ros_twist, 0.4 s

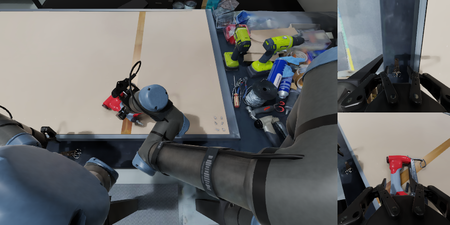R 436 177 85, 35 50 -79, 82 -57 0, 72. L 256 474 30, 0 0 -100, 100 0 0, 60. Camera 88 -11 692, 46 -1 -89, 0 -100 1

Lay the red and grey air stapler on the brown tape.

finished: true
